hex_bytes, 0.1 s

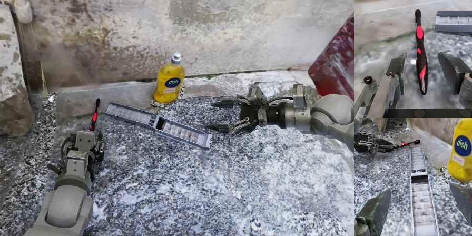R 246 703 499, -84 51 21, 24 0 97, 73. L -67 828 484, 4 43 90, 100 0 -4, 40. Camera 844, 17 81 55, 98 -21 0

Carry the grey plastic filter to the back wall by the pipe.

80080080080080080028781F7FE7EE8008008008D0
